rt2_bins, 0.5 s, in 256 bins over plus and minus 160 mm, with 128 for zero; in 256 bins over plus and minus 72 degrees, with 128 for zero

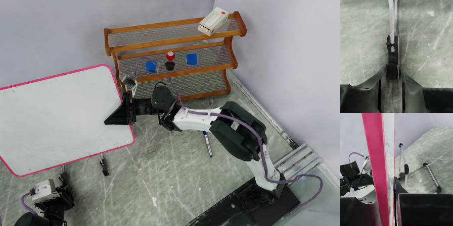R 465 67 198, 35 92 16, 76 -18 -63, 6. L 383 336 21, 89 -14 -44, -16 -99 -1, 16. Camera 153 10 767, 36 -21 -91, -51 -86 0

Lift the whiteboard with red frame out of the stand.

0 129 126 129 128 128 128 255 127 128 127 128 128 128 255
